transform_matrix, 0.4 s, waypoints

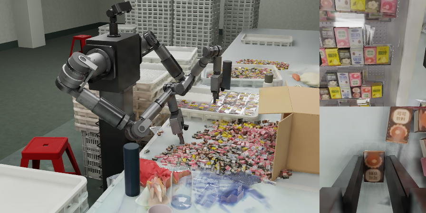R 366 26 18, 25 5 -97, 18 -98 0, 17. L 462 417 137, 2 -3 -100, 1 -100 3, 80. Camera 862 -1677 857, -32 88 -34, 94 34 0
right matrix: 0.951 0.185 0.248 0.366 0.178 -0.983 0.049 0.026 0.253 -0.003 -0.967 0.018; gripper: 0.017
left matrix: 1.000 0.009 0.021 0.462 0.010 -1.000 -0.026 0.417 0.021 0.027 -0.999 0.137; gripper: 0.080

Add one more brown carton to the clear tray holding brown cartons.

right matrix: 0.950 0.188 0.249 0.365 0.181 -0.982 0.049 0.026 0.253 -0.001 -0.967 0.031; gripper: 0.011
left matrix: 1.000 0.010 0.021 0.462 0.010 -1.000 -0.024 0.418 0.021 0.024 -0.999 0.137
